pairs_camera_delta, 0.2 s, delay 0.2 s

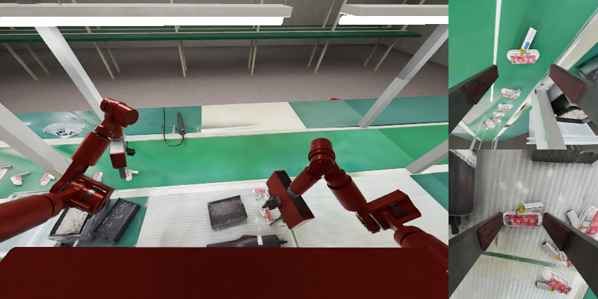R 171 247 579, -23 70 68, -26 -72 65, 59. L -449 84 675, -27 74 62, 44 67 -60, 79. Base. Head 0 48. Camera 612, 1 -68 -74

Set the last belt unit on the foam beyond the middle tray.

R: position x=+6 y=-23 z=-20 rotation rx=-0.1 ry=-0.3 rz=+0.0 grip=+20 | L: position x=+0 y=+0 z=+0 rotation rx=+0.1 ry=+0.0 rz=+0.1 grip=+1 | base forward=+0 left=+0 turn_left=+0.0
